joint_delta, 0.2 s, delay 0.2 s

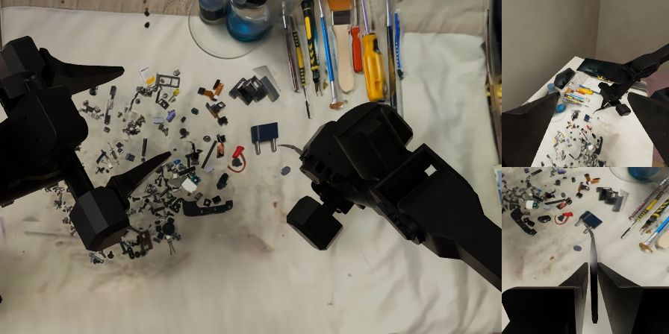R joints -8 112 76 -23 -7 -10, 263 -3 52, 20 49 -85, 91 -41 -2, 9. L joints 0 54 73 -43 -1 0, 203 183 363, 63 -66 -41, -72 -69 0, 86. Camera 55 38 1062, 18 5 -98, 25 -97 0

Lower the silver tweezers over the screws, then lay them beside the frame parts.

R504500505501502504491 L500500500500500500501
